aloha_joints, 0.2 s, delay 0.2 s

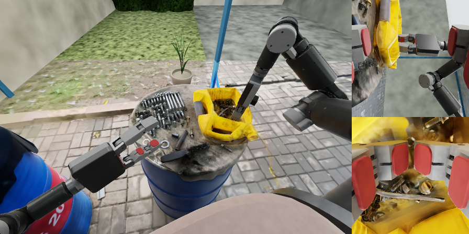R joints -39 57 -119 98 56 -120 2, 422 -496 14, 7 5 -100, -53 85 0, 11. L joints -87 -107 119 -112 -53 56 -32, 412 -100 135, 29 -96 0, -3 -1 100, 106. Torso joints 35. Base. Head -24 47. Camera 72 -33 572, 63 -27 -72, -41 -91 -1
[-1.513, -1.866, 2.085, -1.957, -0.923, 0.984, -0.566, 1.00, -0.678, 0.997, -2.076, 1.702, 0.970, -2.103, 0.031, 0.10, 0.035, 0.000, 0.000, 0.000, -0.419, 0.819]

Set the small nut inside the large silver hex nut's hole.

[-1.513, -1.866, 2.085, -1.957, -0.923, 0.984, -0.566, 1.00, -0.648, 0.998, -2.076, 1.695, 0.987, -2.125, 0.038, 0.10, 0.035, 0.000, 0.000, 0.000, -0.417, 0.819]
